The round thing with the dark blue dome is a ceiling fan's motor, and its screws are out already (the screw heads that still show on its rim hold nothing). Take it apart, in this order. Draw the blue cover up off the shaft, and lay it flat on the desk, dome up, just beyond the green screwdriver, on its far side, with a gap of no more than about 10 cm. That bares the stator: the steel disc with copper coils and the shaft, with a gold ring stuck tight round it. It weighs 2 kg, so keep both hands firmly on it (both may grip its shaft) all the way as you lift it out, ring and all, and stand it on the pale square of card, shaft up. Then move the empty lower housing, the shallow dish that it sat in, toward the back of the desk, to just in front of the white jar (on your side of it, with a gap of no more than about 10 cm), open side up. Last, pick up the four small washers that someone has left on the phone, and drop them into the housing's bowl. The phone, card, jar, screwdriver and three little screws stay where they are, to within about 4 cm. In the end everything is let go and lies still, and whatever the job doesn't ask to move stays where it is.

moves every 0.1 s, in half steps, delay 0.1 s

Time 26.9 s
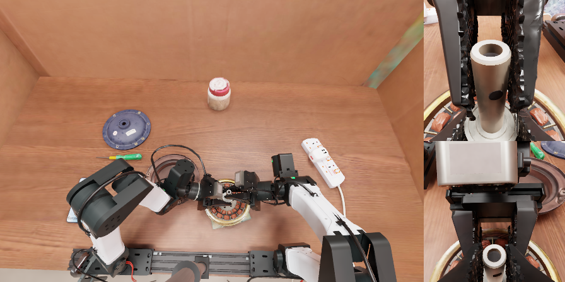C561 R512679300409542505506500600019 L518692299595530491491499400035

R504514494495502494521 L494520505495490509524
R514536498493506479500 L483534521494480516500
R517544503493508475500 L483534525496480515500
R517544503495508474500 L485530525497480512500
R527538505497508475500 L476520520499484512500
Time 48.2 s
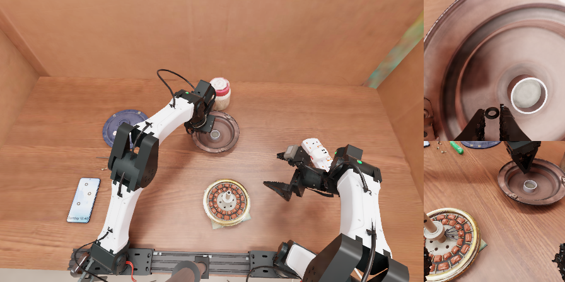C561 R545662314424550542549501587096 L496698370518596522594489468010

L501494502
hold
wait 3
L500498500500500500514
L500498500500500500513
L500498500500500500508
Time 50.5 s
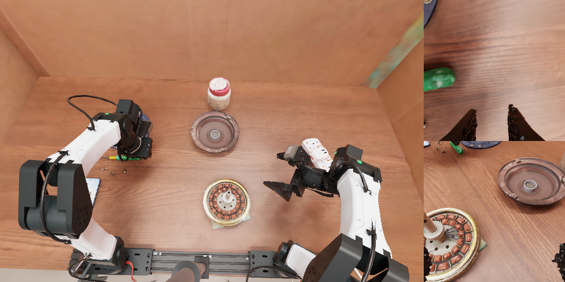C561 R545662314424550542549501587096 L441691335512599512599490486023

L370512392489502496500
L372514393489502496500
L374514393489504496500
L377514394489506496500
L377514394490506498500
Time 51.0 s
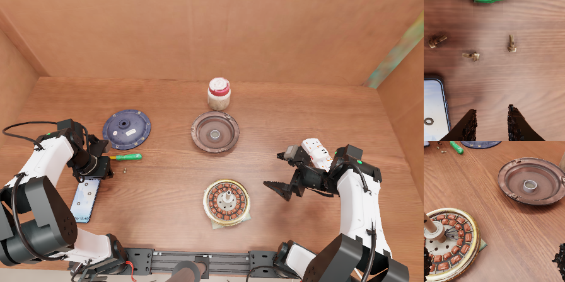C561 R545662314424550542549501587096 L411692316511599505599489497023

L375516394490506498500
L398538410490508498500
L418556432491510500500
L458558462496514500500
L485554476497512497500
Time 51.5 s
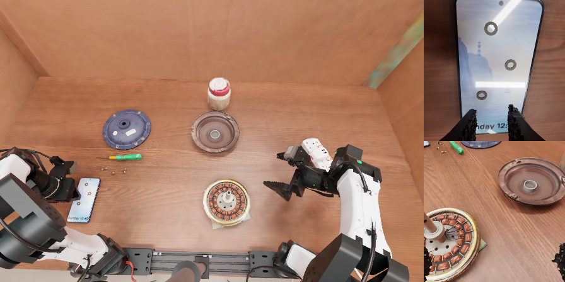C561 R545662314424550542549501587096 L388696299511599500599489502023

L506540480497508493500
L514530478496504491500
L512522479497502493500
L513520481498502495500
L513520481498500495500
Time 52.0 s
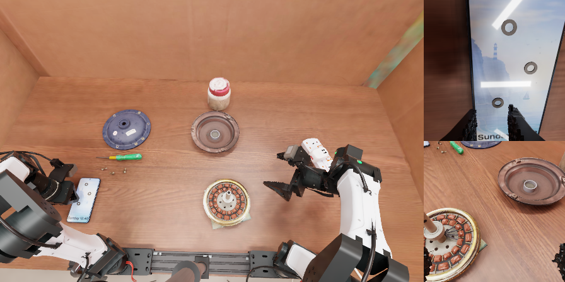C561 R545662314424550542549501587096 L385700299510599499599489498023

L513518481497500493500
L509512487
L506508493
L506506495
L504502498
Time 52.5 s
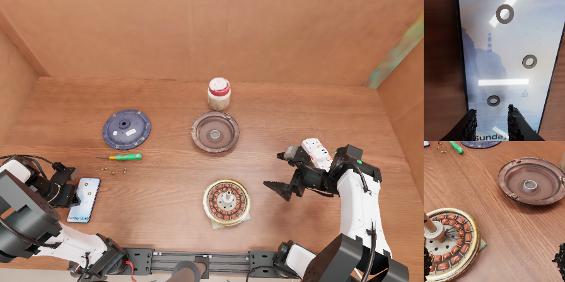C561 R545662314424550542549501587096 L387702297513599497599487498023

hold
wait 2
L503502507
L502504510
L502512510
L503518507
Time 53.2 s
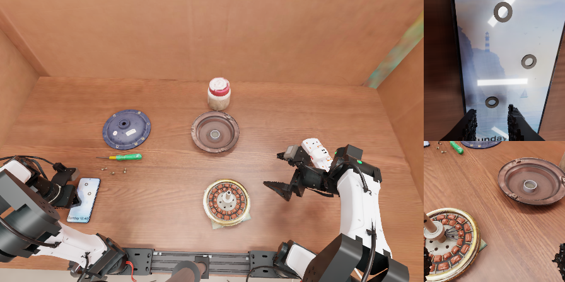C561 R545662314424550542549501587096 L387703297513599498599487498023

L506518504
L508518503
L506510504
L506508504
L506508504
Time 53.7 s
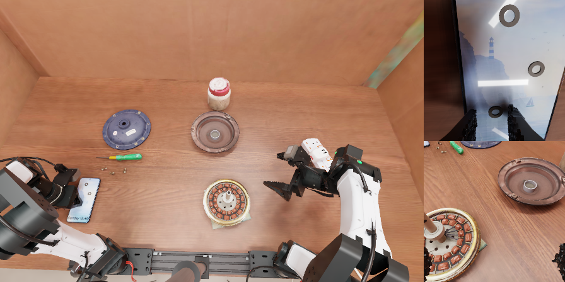C561 R545662314424550542549501587096 L387705297513599498599487498023

L506508504
L506508504
L505508502
L505508502500498500485
L505508502500498500485
L511508499498500496494
L508508499
L511494499
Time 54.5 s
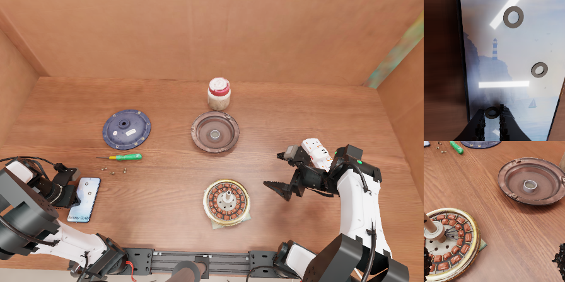C561 R545662314424550542549501587096 L386705298512599499599488498010

L513482500
L524444509
L533408520
L556402560510502508500
L576414590521504512500
L615442599520504506500
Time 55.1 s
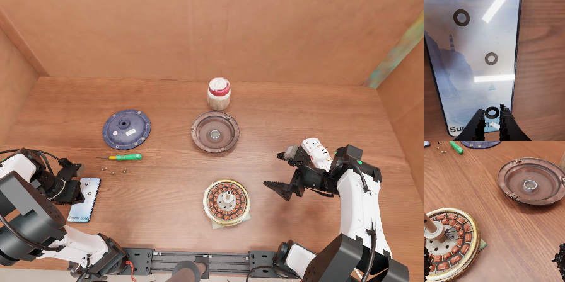C561 R545662314424550542549501587096 L395696300515599495599485494010

L632462596518500501500
L642472594517498499500
L644478590516496497500
L646480585514494498500
L645478588514494498500
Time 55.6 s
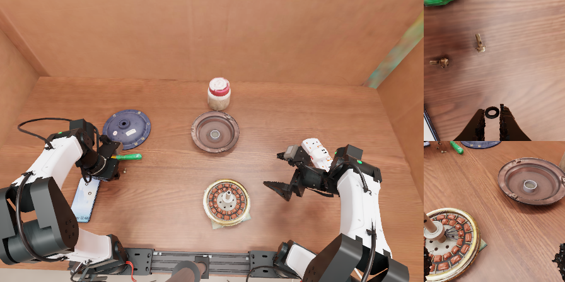C561 R545662314424550542549501587096 L424693319514599503597487481010

L642478596514494498500
L640476601516494497500
L640476601516494497500
L640476599516496497500
L640476601517498499500
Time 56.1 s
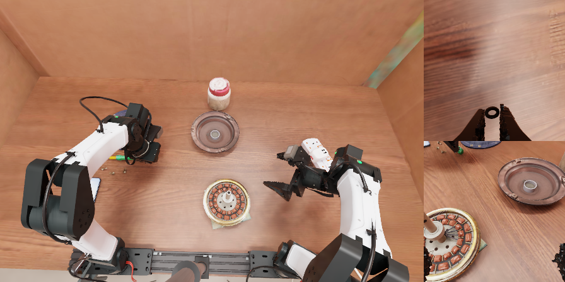C561 R545662314424550542549501587096 L454692336517598510596486474010

L639476602518500501500
L639478602521500502500
L639480602521500502500
L621500588516498501500
L603518576512496501500
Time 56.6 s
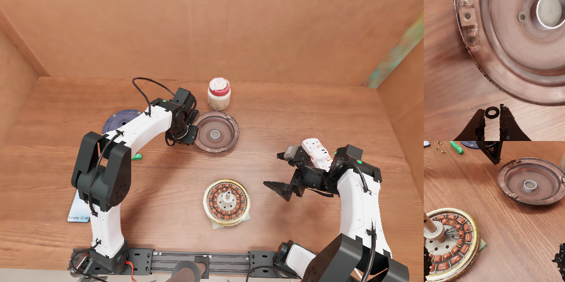C561 R545662314424550542549501587096 L485693355520597517594487467010

L565522552508494503500
L543514537506494504500
L524494529508494503500
L515480524510496502500
L510476517510496502500
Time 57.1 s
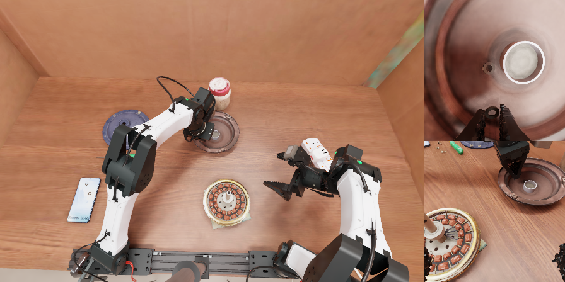C561 R545662314424550542549501587096 L496700362519597517594487468010

L509478516510498502500
L508478514510498502500
L510478513510498502500
L510480513507498501500
L507482510506498499500
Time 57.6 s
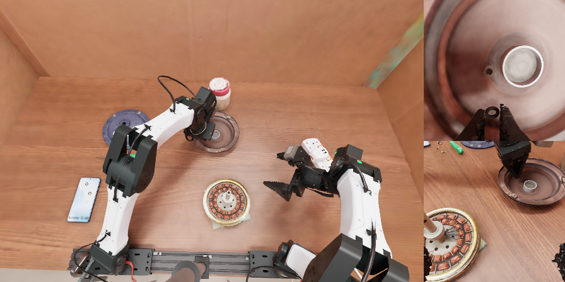C561 R545662314424550542549501587096 L496699362518596519594489468010

L502490505
hold
hold
hold
hold
L499498498500500500513
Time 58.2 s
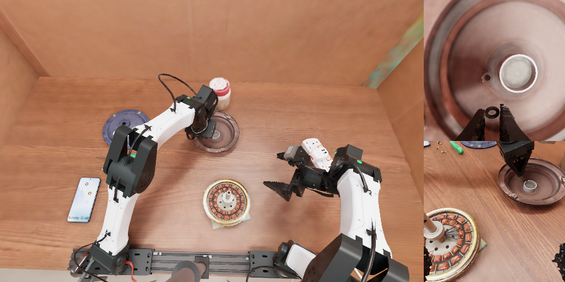C561 R545662314424550542549501587096 L497698364518596521594489469010

L499498498500500500513
L499498498500500500508
hold
L490490493
L482480489
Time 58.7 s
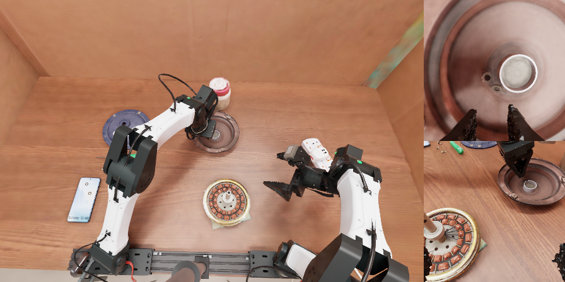C561 R545662314424550542549501587096 L497698364518596521594489469023

L449464470
L424444458
L387450444496496500500
L359466437493492499500
L345494421487492501500
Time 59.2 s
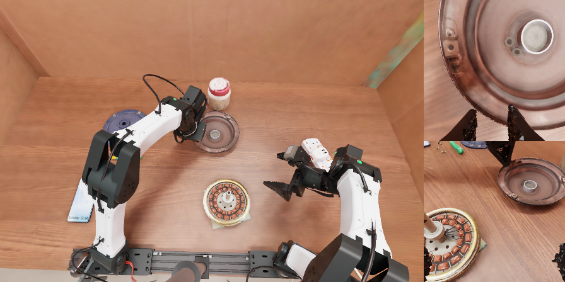C561 R545662314424550542549501587096 L485691356516596521595490472023

L348508413485494500500
L354508415486494498500
L355506414488496497500
L356506412488496497500
L359508408486498498500
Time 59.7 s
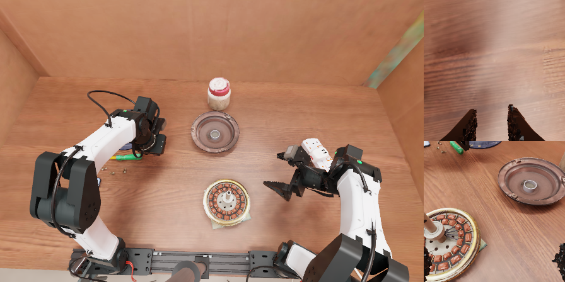C561 R545662314424550542549501587096 L452691340512598514598490484023

L359510408486498498500
L361512407485500496500
L363512406485502496500
L365512406487502495500
L366512409488504497500
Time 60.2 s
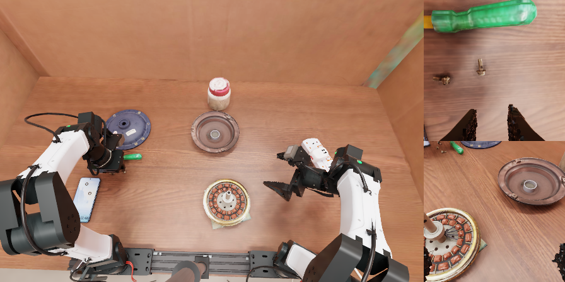C561 R545662314424550542549501587096 L419692322510599505599490496023

L367510407488504497500
L392530422490506498500
L413552439490508498500
L454560462491512495500
L485560472491510495500
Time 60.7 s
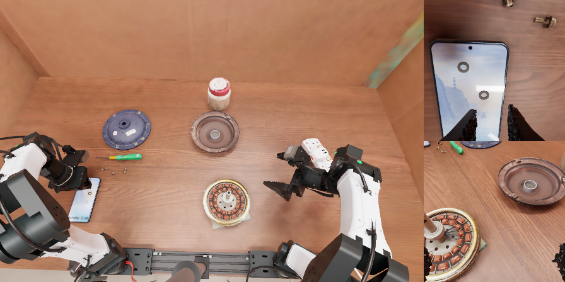C561 R545662314424550542549501587096 L395696309510599501599490502023

L503542479493508494500
L509528481492506493500
L508520483495504494500
L508518483495502494500
L508518483495502494500
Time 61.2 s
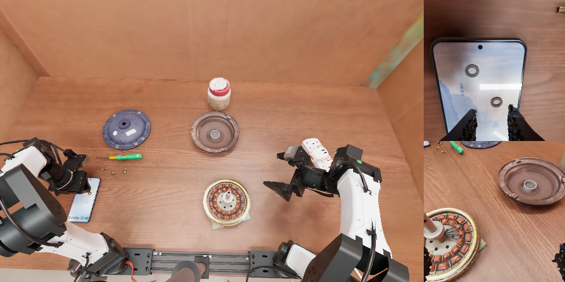C561 R545662314424550542549501587096 L393700308510600500600490498023

L508516483495502494500
L505514487495500494500
L503508492
L503504497
hold
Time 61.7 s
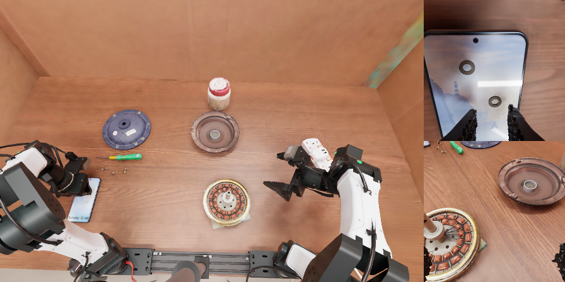C561 R545662314424550542549501587096 L394702306512599497599488498023

hold
L505502502
L509506505
L509504505
L507502506
L506508508
L506518508
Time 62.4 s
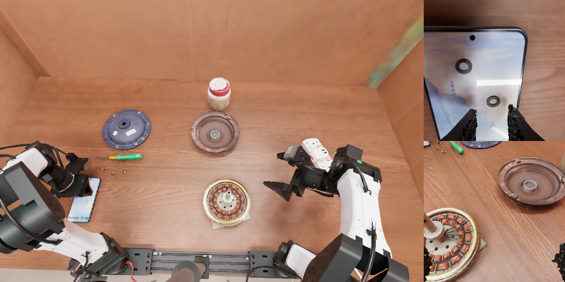C561 R545662314424550542549501587096 L394703305513599496599487498023

L507520506
L507518506
L506510508
L505508506
L505508506
L505508506
L505508506
L505508506
L505508506502500499485
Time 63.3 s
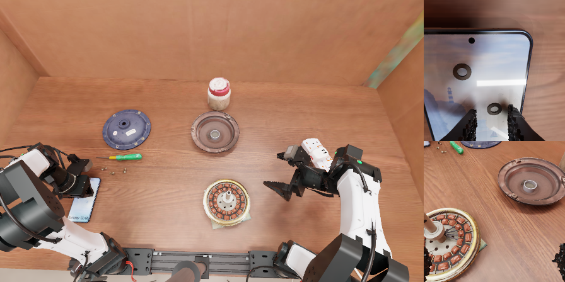C561 R545662314424550542549501587096 L394705305513599496599487498023

L505508506502500499485
L510508502501500497494
L504508500
L507496501
L510484502
L519450509
L529416515
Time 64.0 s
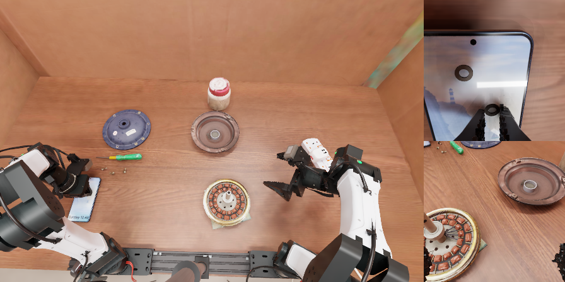C561 R545662314424550542549501587096 L395705305514599496599486498010

L555404548511502504500
L572404581522504510500
L607430590523504507500
L626452588523502503500
L634462586522500501500
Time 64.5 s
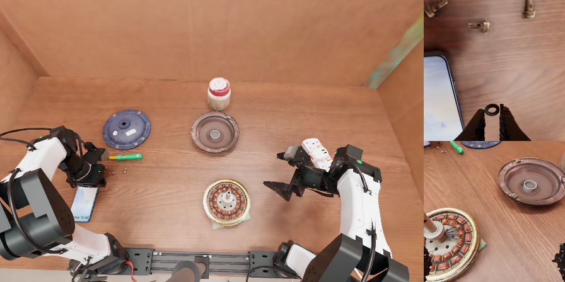C561 R545662314424550542549501587096 L412694313514599496598486489010

L637468585522498499500
L640468581521496497500
L640468586520496495500
L640468590520496495500
L642472589518498496500
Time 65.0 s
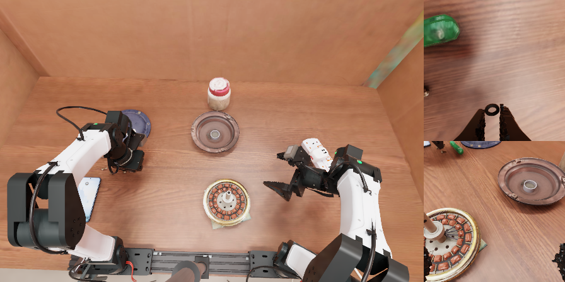C561 R545662314424550542549501587096 L441693327514599505597488479010

L641472587518498496500
L640472590519498498500
L638472591519500498500
L640472590522500499500
L638474591522502499500
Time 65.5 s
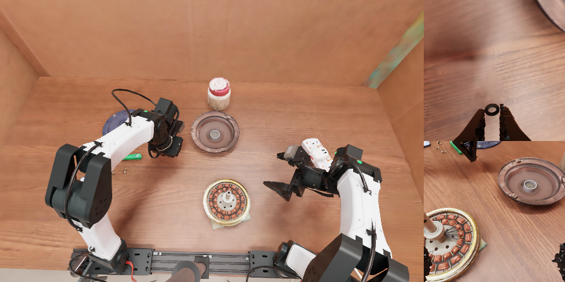C561 R545662314424550542549501587096 L472693342517598511595486472010

L637476589522502499500
L615494579518500501500
L595512569513496500500
L561514551510494502500
L541506543510494502500
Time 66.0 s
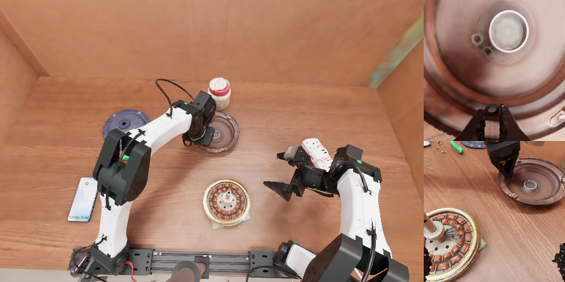C561 R545662314424550542549501587096 L497698355519597516593487467010

L524486533512494501500
L517476527511496499500
L513472523511496499500
L512470521511498499500
L512472521511498499500
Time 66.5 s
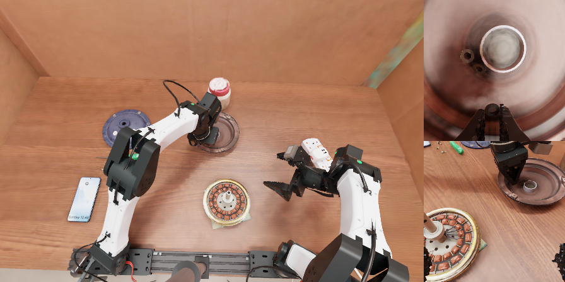C561 R545662314424550542549501587096 L499701357518597517594488469010

L512472521511498499500
L509478516509498500500
L506486508
L502492504
L501494502
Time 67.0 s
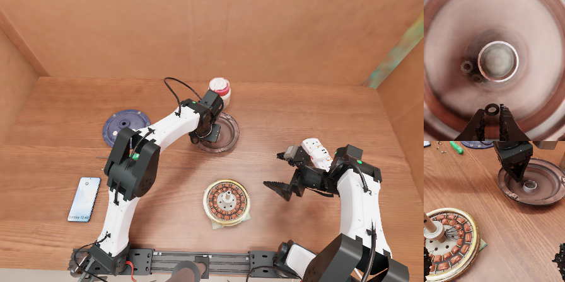C561 R545662314424550542549501587096 L501698360518596521594489469010

hold
hold
hold
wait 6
L500498500500500500514
L500498500500500500514
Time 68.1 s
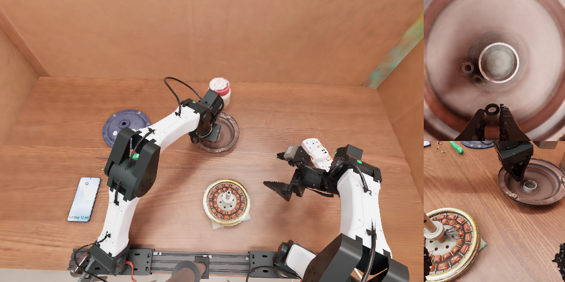C561 R545662314424550542549501587096 L501698360517596521595490469012

L500498500500500500508
hold
L493490494
L485482491
L459464477
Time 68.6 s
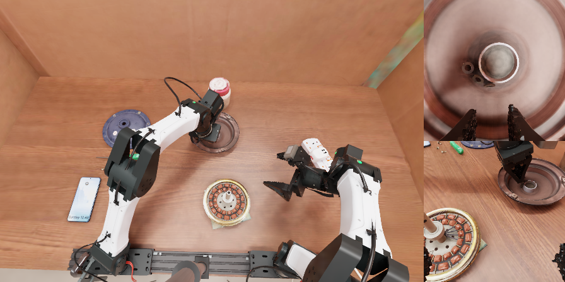C561 R545662314424550542549501587096 L501698360517596521595490469023

L432448463
L395454449496498500500
L361474447492494501500
L341500441486492502500
L342514433483494501500
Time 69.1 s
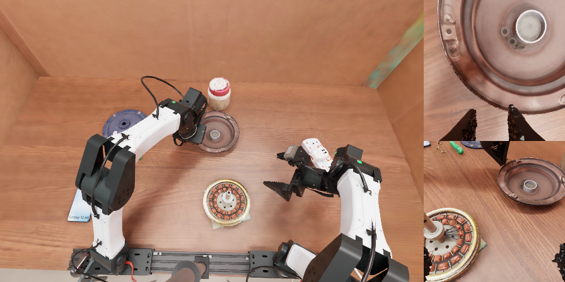C561 R545662314424550542549501587096 L485689352516596522596490473023

L348516431485496500500
L351514429484496499500
L353512428484496499500
L354514426484498499500
L358516424486500498500
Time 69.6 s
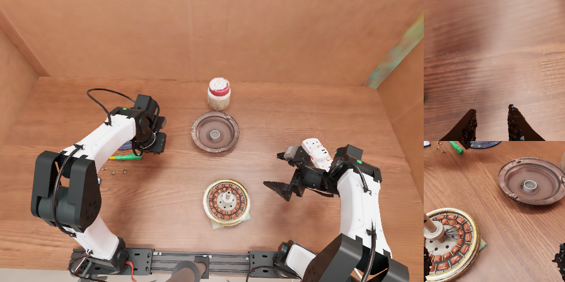C561 R545662314424550542549501587096 L452690341512598514598490484023

L360516425486500498500
L360516425486500498500
L362516424486502498500
L362518424487502495500
L365516425487502495500
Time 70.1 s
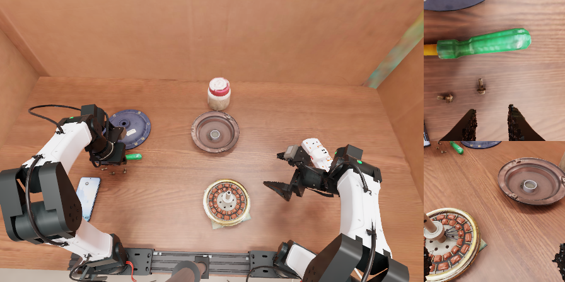C561 R545662314424550542549501587096 L420691329510599507599490495023

L368518426487504495500
L369522434486504498500
L393540452490506498500
L417558463491508500500
L459562473492508497500
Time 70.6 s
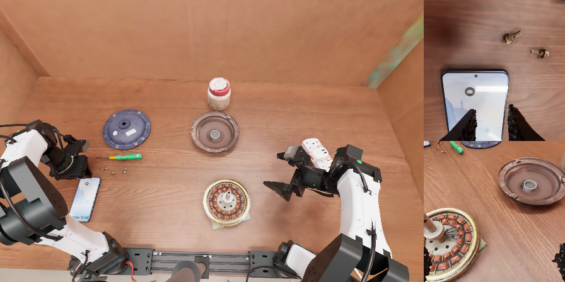C561 R545662314424550542549501587096 L393694317511599500599489501023

L481556482494508496500
L499540483496506495500
L505532478495504494500
L508528474492502493500
L506526475492500493500
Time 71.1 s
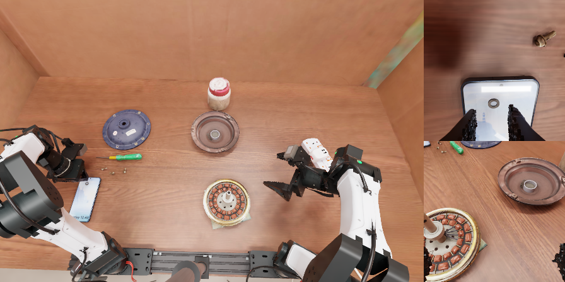C561 R545662314424550542549501587096 L389699318510600500599490497023

L506524475492500493500
L506524475492500493500
L506520480493500494500
L506512489
L503506497
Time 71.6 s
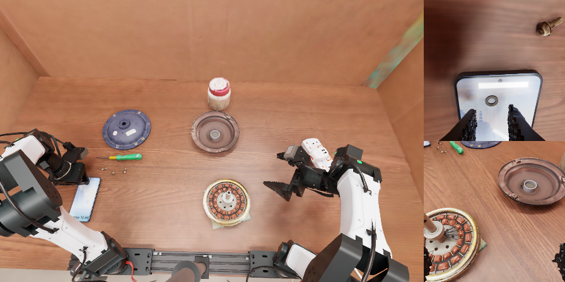C561 R545662314424550542549501587096 L390702315512599497599488498023

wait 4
L500502504
L501504511
L501504511
L501500511
L499504512
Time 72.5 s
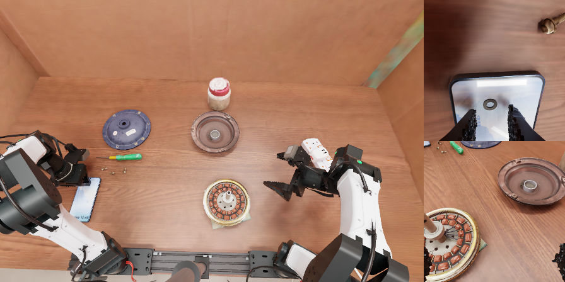C561 R545662314424550542549501587096 L390703314513599496599486498023

L499512512
L501516508
L505516502
L507510501
L507510501
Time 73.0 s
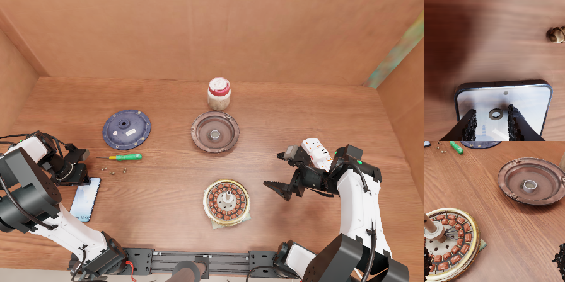C561 R545662314424550542548501587096 L389705316512599497599488497023

L507510501
L507510501
L507510501
L507510501
L507510501499498498485
L507510501499498498485
L511510499498498496493
L509508500
L511496499
